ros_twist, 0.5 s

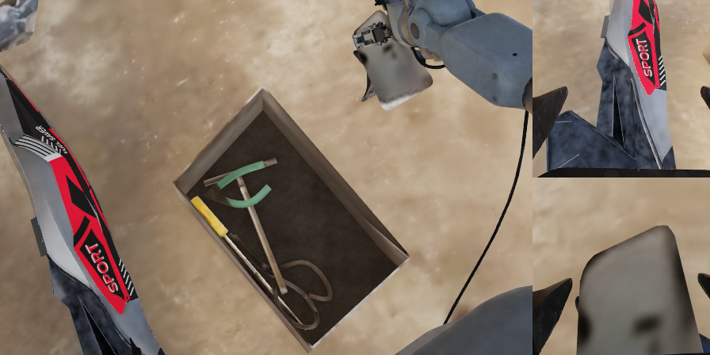R 581 -520 50, 48 -9 -87, -19 -98 0, 101. L 306 217 225, 81 -11 -58, -14 -99 0, 101. Camera 126 42 1219, 26 -17 -95, -55 -84 0

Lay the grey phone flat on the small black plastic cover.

right_twist: {linear: {x: -0.080, y: 0.015, z: 0.135}, angular: {x: 0.00, y: -0.05, z: 0.01}}
right_gripper: {position: 0.101}
left_twist: {linear: {x: 0.000, y: 0.000, z: 0.000}, angular: {x: 0.00, y: 0.00, z: 0.00}}
left_gripper: {position: 0.101}
